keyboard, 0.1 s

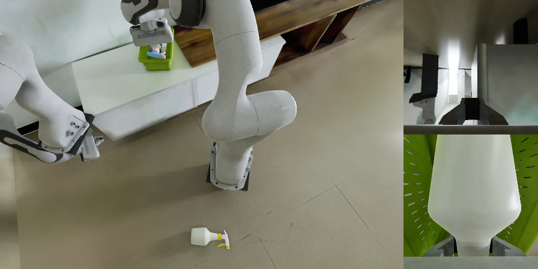R -242 704 801, 11 93 -34, 99 -10 6, 28. L -600 999 416, 90 6 44, -44 0 90, 0. Camera 1217, 0 91 41, 100 0 0

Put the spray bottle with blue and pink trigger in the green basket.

R> x28
